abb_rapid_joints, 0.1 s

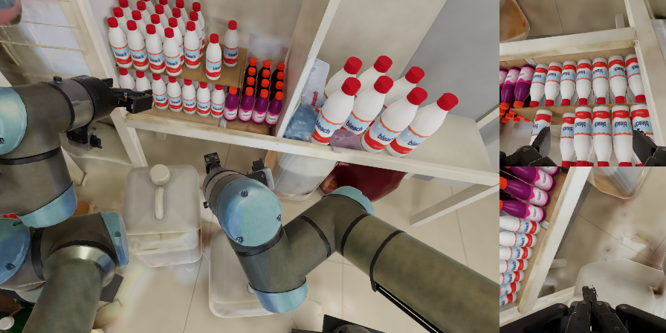R joints 140 -96 130 -159 -100 -79, 261 67 627, 48 30 -82, -65 -51 -56, 0. L joints -64 -35 -152 -32 66 16, 373 293 713, 82 -4 -57, 3 100 -3, 88. Camera -6 -8 1201, 49 0 -87, 25 -96 14
T_ROB_R: MoveAbsJ [140.2,-95.6,130.0,-158.5,-100.2,-79.2], vmax, fine, tool0;
T_ROB_R: g_MoveTo 0.2;
T_ROB_L: MoveAbsJ [-63.5,-35.0,-152.3,-31.6,65.6,16.4], vmax, fine, tool0;
T_ROB_L: g_MoveTo 87.6;

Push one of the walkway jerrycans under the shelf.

T_ROB_R: MoveAbsJ [147.6,-98.6,137.5,-159.4,-105.9,-92.2], vmax, fine, tool0;
T_ROB_L: MoveAbsJ [-66.9,-35.0,-152.3,-31.7,65.4,16.6], vmax, fine, tool0;
